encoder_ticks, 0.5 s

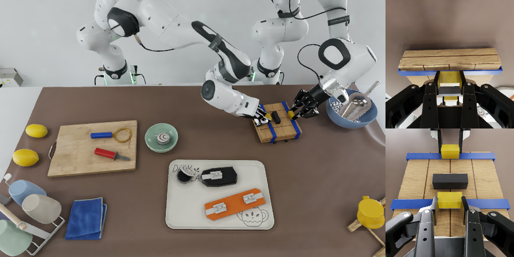R joints 40 38 18 -91 64 154 -99, 405 297 66, -12 78 -62, 99 14 -1, 34. L joints -1 -17 13 -152 -34 126 -58, 389 420 67, 6 -51 -86, 99 11 1, 34. Camera 1044 -44 891, -58 3 -81, 3 100 1
2499,2485,2253,1008,2781,3797,917,34,2038,1858,2199,315,1666,3483,1389,34

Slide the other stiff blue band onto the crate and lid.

2497,2497,2254,1020,2786,3802,910,0,2032,1876,2213,330,1649,3468,1412,0
